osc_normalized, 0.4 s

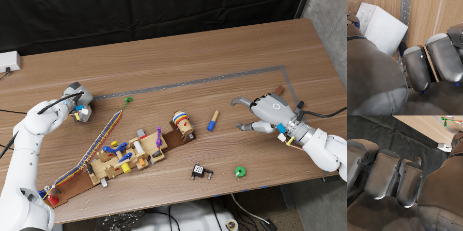R 480 -210 225, 43 45 -78, -86 -7 -51, 57, tips -69 -129 234, -66 -198 235, -30 -145 134, -9 -147 131, 10 -153 122. L 702 319 46, 25 43 -87, 87 -48 1, 67, tips -70 130 225, -69 210 226, -30 153 127, -9 155 123, 10 161 115. Camera 47 80 1131, 46 -9 -88, -19 -98 0

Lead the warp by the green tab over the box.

[0.000, 0.000, 0.000, 0.000, 0.000, 0.000, -0.25, 0.000, 0.000, 0.000, 0.000, 0.000, 0.000, 0.000, 0.000, 0.000, 0.000, 0.000, 0.000, 0.000, 0.000, 0.000, -0.066, -0.023, 0.269, -0.077, -0.027, 0.094, -0.48, 0.000, 0.000, 0.000, 0.000, 0.000, 0.000, 0.000, 0.000, 0.000, 0.000, 0.000, 0.000, 0.000, 0.000, 0.000]
